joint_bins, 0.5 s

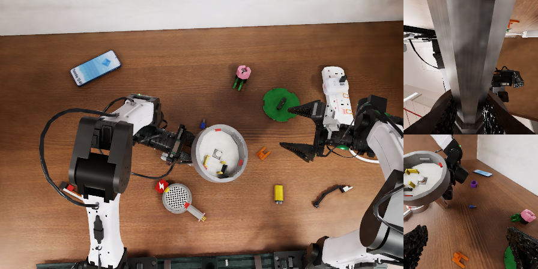R joints -21 97 59 -54 -75 -92, 318 -193 176, 33 91 -25, 94 -34 0, 89. L joints -14 130 79 -79 77 -49, 274 16 109, -36 -92 -17, 93 -37 2, 30. Camera 33 24 906, 35 0 -94, -4 -100 -1

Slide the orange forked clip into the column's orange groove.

137 108 106 167 153 178 240 128 127 128 128 129 127 42
